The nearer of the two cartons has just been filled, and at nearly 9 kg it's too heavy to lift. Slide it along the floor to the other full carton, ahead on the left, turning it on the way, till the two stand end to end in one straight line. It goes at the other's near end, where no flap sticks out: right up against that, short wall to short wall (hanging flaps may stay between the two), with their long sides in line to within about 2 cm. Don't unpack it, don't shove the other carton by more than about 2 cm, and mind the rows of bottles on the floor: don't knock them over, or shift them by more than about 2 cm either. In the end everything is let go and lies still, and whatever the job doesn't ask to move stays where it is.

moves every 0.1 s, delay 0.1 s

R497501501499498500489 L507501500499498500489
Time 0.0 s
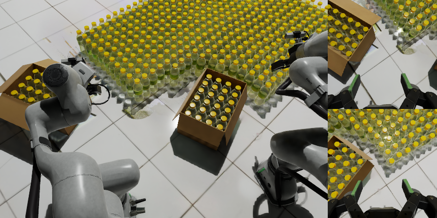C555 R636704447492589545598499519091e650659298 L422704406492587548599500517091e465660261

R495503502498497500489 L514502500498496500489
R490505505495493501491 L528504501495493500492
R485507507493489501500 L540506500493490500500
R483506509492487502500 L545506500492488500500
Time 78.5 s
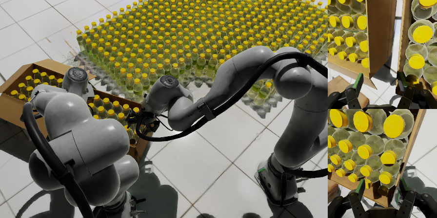C555 R472752392458590491590539480081e604647389 L388747414459590513585543469080e454633310

R451481517499501509500 L473499517501504501500
R450481518499501510500 L476501516501504500500
R448481518499501510500 L481504515501504500500
R446481519499502511500 L484505514500505500500
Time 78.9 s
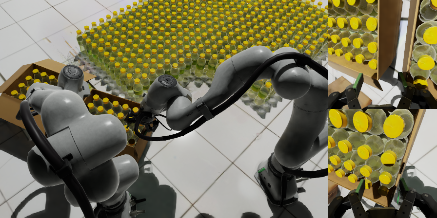C555 R471753392460591490590537479081e603647389 L384745416459590514584544469080e453632313

R444480519499502512500 L484505513500505500500
R442480520499502513500 L484505513500505500500
R440480521499502513500 L484505512501504500500
R439480521499502513500 L484505512501504500500
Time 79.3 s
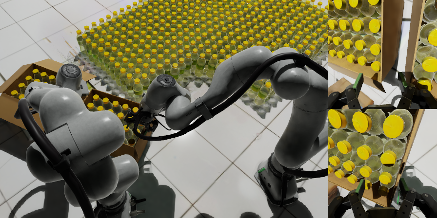C555 R471753392461592491591537479081e603647389 L383746418459590515584544468080e452632315

R437480522499502514500 L484505512501504500500
R437480522499502514500 L484505512500504500500
R500500500500500500500 L500500500500500500500
L500500500
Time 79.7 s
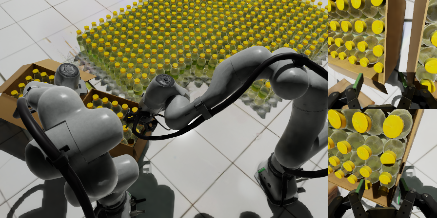C555 R470753392461592491591536478081e603647389 L381746419459590515584544467080e451632316

R505500498
R504500498
R504500499
R504501499
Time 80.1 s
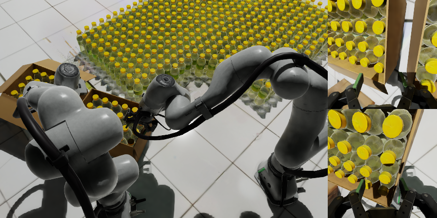C555 R471752392461591491590537478080e603647389 L381745419459590515584544468080e451632316

R504501499
R504502499
R504502499 L502494498
R504502499 L504487496
R504501499 L512486493
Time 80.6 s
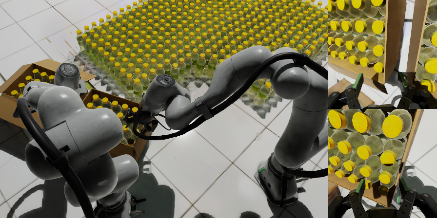C555 R471752392461591491590537478080e603647389 L381744418458590515584544468080e452632314

R504501499 L519487490
R503501499 L526493486
R503501499 L530498484
R502501499 L523506487
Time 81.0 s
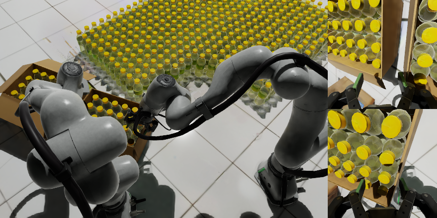C555 R471752392461592491590537478080e603647389 L387742415458590515583545467080e454633309

R502501499 L515512492
R502501499 L506516496
R502501499 L501517501
R502501499 L498516504
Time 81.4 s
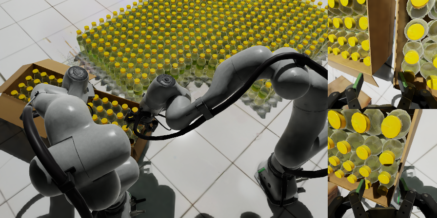C555 R471752392461592491591537478080e603647389 L391745412459590513584543468080e456633307

R502501499 L496514507
L495514508
L495514509
L495514509
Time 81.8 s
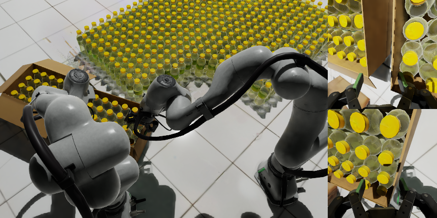C555 R472753392461592491591536478080e603647389 L390748412459590513584543468080e455633308

L495512509
L495510508
L495508508
L495506508
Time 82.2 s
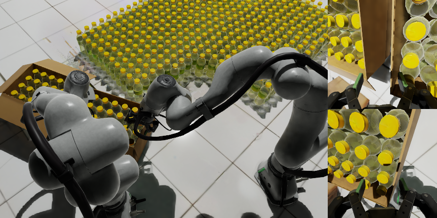C555 R472753392461592491591536478080e603647389 L390750412459590513584543468080e454633310

L496505508
L496505509
L496504509
L497504507
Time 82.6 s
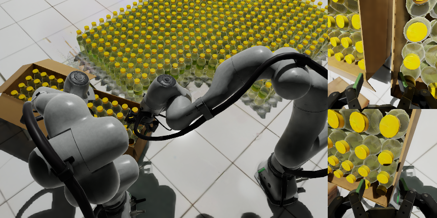C555 R472753392461592490591536478080e603647389 L390751412459590514584543468080e454633311

L497503506
L497502506
L497502506
L497502506
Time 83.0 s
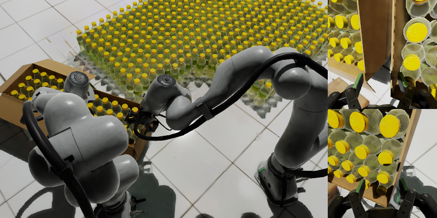C555 R472753392461592490591536478080e603647389 L390751413459590514584543468080e454632311

L497502505
L497501505
L497501505
L497500504
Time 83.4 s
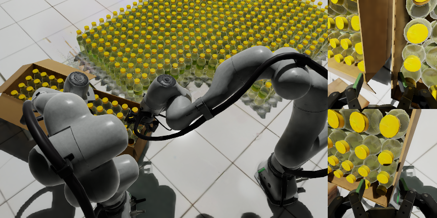C555 R472753392461592490591536478080e603647389 L390751413459590515584543468080e454632312

L498500504
L498500504
L498499504
L498499504
L498499503
L498500503
L498500503
L498500503
L498500503
R497499501500500502500 L494499503
R494498502500499505500 L490498503
R487495504500499507500 L487497505
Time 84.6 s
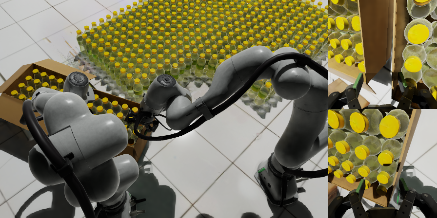C555 R471752392460591491590537479080e603647389 L389751413459590515584544468080e454632313

R482494505500499508500 L486495507
R477493506499499508500 L485494509
R469490509499499511500 L482492511
R462488511499500511500 L477491515
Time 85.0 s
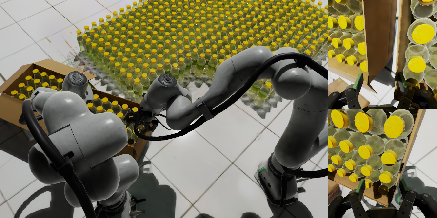C555 R471752393459591491590539480080e603647389 L388751414459590515584544468080e453632313

R454486513499500511500 L472489518
R453487514498500511500 L471489519
R453487514498500510500 L470490519500502500500
R454487515498501510500 L472490518
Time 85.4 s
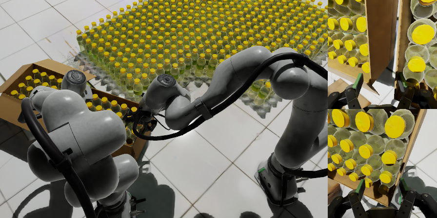C555 R468751393458590490589540479080e602648389 L386751415459590515584544467080e452632315

R456488515499501510500 L473490516
R457488515499501509500 L474491515
R458488516499501509500 L474491514501502499500
R458488516499501509500 L474491514
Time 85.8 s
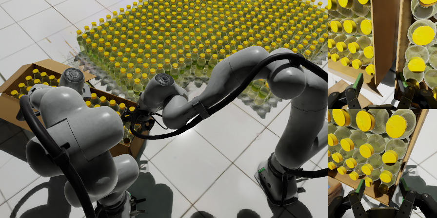C555 R466751393457590490589541479080e601649390 L384751418459590515583543466080e451632318

R458489517499502509500 L474491514
R458489517500502509500 L474491515
R458489517500502509500 L474491515502502500500
R458489518500502509500 L474491515
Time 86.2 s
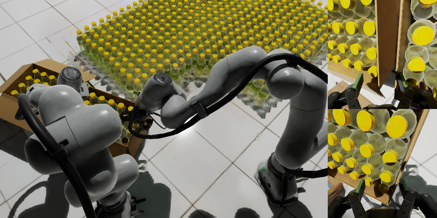C555 R464751393456589489589541478080e600650391 L382750419460590515583543465080e450632319

R459490518499502508500 L474492515
R459490518499503508500 L474492514
R459490519500503508500 L474492515501502500500
R459490519500503508500 L473492515
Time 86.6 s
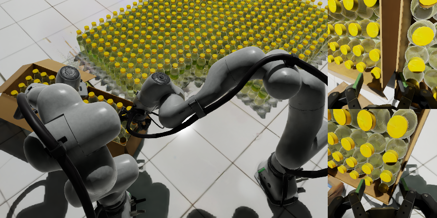C555 R462751394456589489589541478080e598651391 L381750420460590516583543464080e449632321

R459490519500503509500 L473492515
R459490520500503509500 L473492515502502500500
R459491520500504508500 L473492515
R459491521500504508500 L473492515
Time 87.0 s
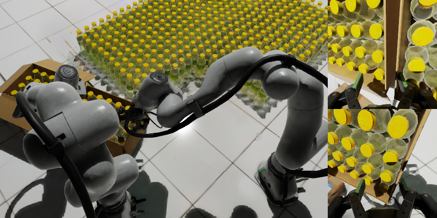C555 R460750394456589489588541477080e597652391 L379750422460590516582543463080e448632322

R459491521500504508500 L473492515501502500500
R457491522500503509500 L471492515
R455491522501503509500 L469492516
R453490523501503510500 L467492517
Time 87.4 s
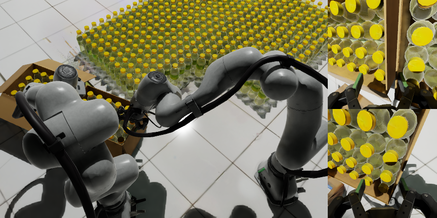C555 R460751394458590489589539477081e596652391 L379750422461591516582542462080e448632322

R452490524501504510500 L465492518
R461493519501504511500 L472494514
R469495516501503512500 L477496511
R475497512501503512500 L480497509
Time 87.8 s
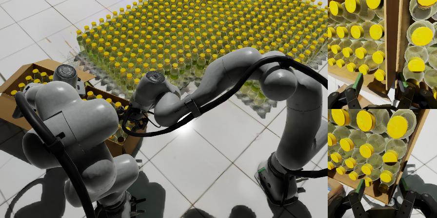C555 R460751395459590489589538477081e596652391 L379750422461591516582542462080e447632322

R476497512501503512500 L481497509
R480499510501503511500 L484498507
R484500508500503510500 L486499506
R487502507500502509500 L488500505
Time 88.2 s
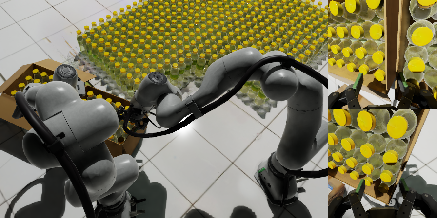C555 R460751395456589490588541476081e597652390 L379750422461591516582542462080e447632322

R490503505500502508500 L490501504
R492504504499502507500 L491502503
R494505503499502506500 L493502502
R497506502499502505500 L494503501
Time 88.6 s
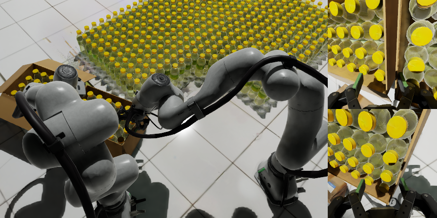C555 R460750395453588491586544476080e598651390 L379751422460590516582543461080e447632322

R499507501499501505500 L495503500
R498507501499501504500 L495503500
R498507501499501503500 L495503499
R497505500 L495503499
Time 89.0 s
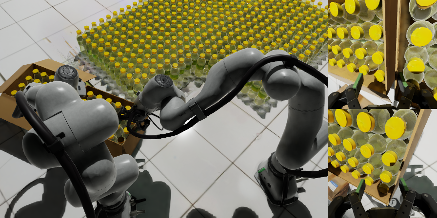C555 R460751395450586491585546475080e598651391 L379751422460590517582543462080e447632322

R497504499 L495503499
R497503499 L495502499
R497503499 L495502499
R497503499 L495502499
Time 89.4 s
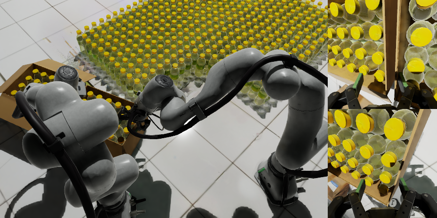C555 R460751395450586491585546475080e598651391 L379751422460590517582543462080e447632322

R497503499 L495502499
R497503499 L495502499
R497503499 L495502499
R497503499 L495502499
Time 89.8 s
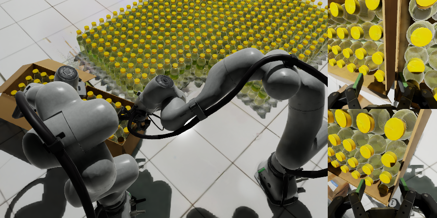C555 R460751395450586491585547476080e598651391 L379751422460590517582543462080e447632322

R497503499 L495502499
R497503499 L495502499
R497502500 L495502499
R497501500 L495502499
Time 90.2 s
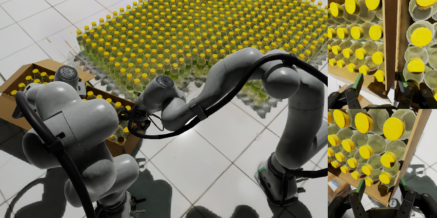C555 R460752395449586491585547475080e598652392 L379751422460590517582543462080e447632322

R497501500 L495502499
R497501500 L495502499
R497501500 L495502499
R497501500 L495502499
R497501500 L495502499
R497501500 L495502499
R497501500 L495502499
R497501500 L495502499
R505499503 L499499498
R513498505 L504496498
R519492517 L505486497
R524485527 L505476497
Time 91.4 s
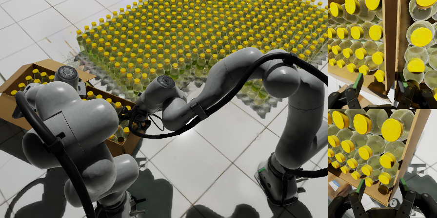C555 R462752396448585490584548473080e600651394 L379751422460590517582543462080e448632322

R523482528 L506473497
R527471533501499498511 L507454495501500500511
R531461535502498497511 L507440493500500500511
R533455535502498496509 L508432492499500499508
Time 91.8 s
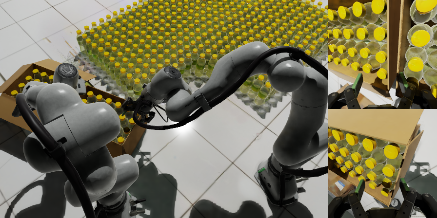C555 R466745408446583490582550472091e607650397 L379743423459589519581545463091e450632317

R534455534502498496500 L511433490
R527469519502497495500 L513454490498501498500
R520483506502497495500 L512475490498502497500
R513493495501497495500 L512492491497502496500
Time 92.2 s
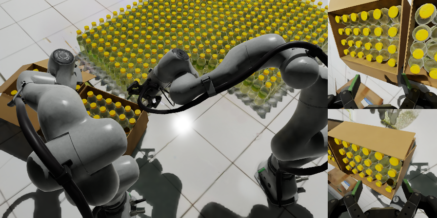C555 R472735418446584492582550472091e614646396 L379726423456588520580548465091e454633309

R510497491501497496500 L511500492497502496500
R509498492501497496500 L510501493497502496500
R510498494501497496500 L510501493497501496500
R510498495501498496500 L510501493497501496500
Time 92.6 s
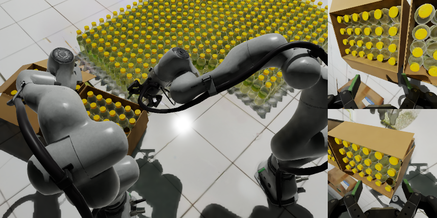C555 R472735417446584491582550473091e614645396 L379726422457588519580547464091e454633307

R510498495501498496500 L510501493497501496500
R510498495501498496500 L510501493498501496500
R510497495501498496500 L510500494498501496500
R510497495501498496500 L509499495498502497500
R508497496501498497500 L507498495498502497500
R507498496501498497500 L507498495498501497500
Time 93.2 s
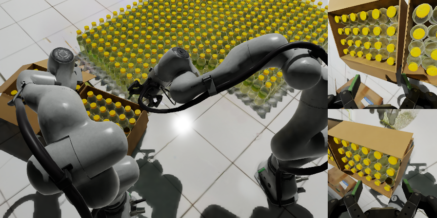C555 R473734417447584491583549474091e614645395 L380726422458589518581546463091e454633307

R507499496500499497500 L506498495499501497500
R507499497 L506497495
R507498497 L506497495
R506498497 L506497496
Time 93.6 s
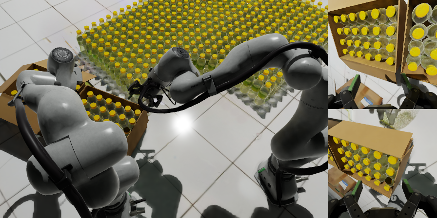C555 R473734417447584491583549473091e614645395 L380727422458589518581545464091e454633307

R506498497 L507497496
R506498497 L507497496
R506498497 L506497496
R506498497 L506497496
R505498498 L506497496
R504498499 L506497496
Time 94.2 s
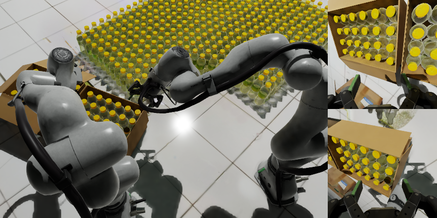C555 R474734416449585490584548474091e615644394 L381727422459589518581545463091e454633307

R503499500 L506497496
L505497496
R501502501 L504497496
R500502501 L502498497
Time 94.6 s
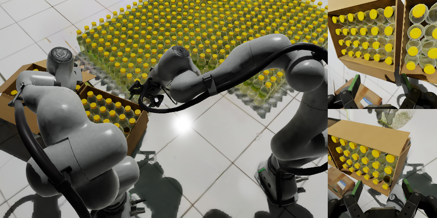C555 R474733416449586491584547474091e615644392 L382726421460590518582544463091e454633306

R500502501 L501500498
R500502501
R500502501 L501502499
R500502501 L501503500
R500502502 L501502500
R500502502 L501502500
R499501502 L501502499
L500502499
L500502499
L500502500
L500502500
L500502500
L500502500
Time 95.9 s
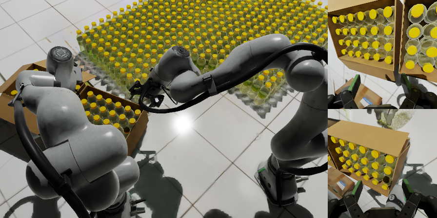C555 R475734416449586491584547474091e615644392 L382725421460590518582544462091e454633305

L500502500
L500502500
R498500499 L500502500
L500502500
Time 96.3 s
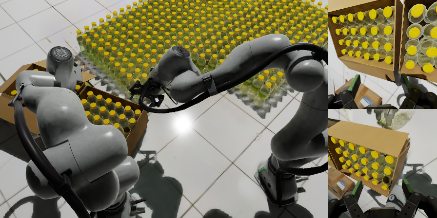C555 R475734416450586491584547474091e615644392 L382725421460590518582544462091e454633305

hold
hold
hold
hold
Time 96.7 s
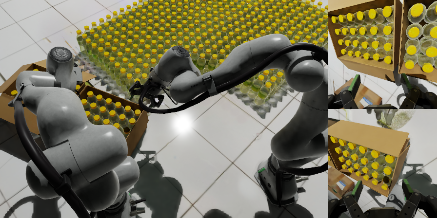C555 R475734416450586491585547474091e615644392 L382726420460590518582543462091e454633305

done
